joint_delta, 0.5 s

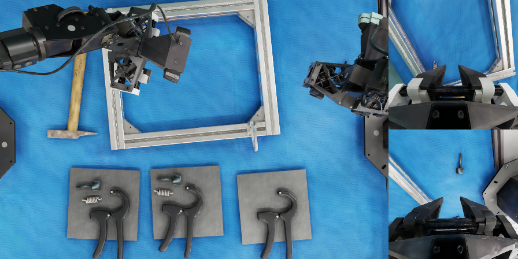R joints -24 -18 55 0 53 88, 85 -283 83, 1 0 -100, -39 -92 -1, 44. L joints 27 13 20 -13 45 51, 157 79 71, -5 -24 -97, -96 26 -1, 30. Camera 1 -3 836, 2 -1 -100, -2 -100 1

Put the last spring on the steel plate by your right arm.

R342519546501457349501 L576562439499538588499
